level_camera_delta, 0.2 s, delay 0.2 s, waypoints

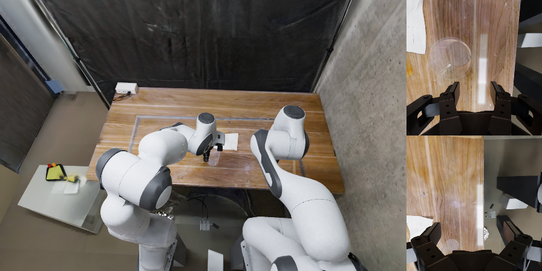R 286 923 477, -1 100 3, -8 3 -100, 85. L 7 1092 567, 0 100 -1, -5 -1 -100, 44. Camera 1246, -1 85 53, 100 1 0

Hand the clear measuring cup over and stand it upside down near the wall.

L504506504500499501499
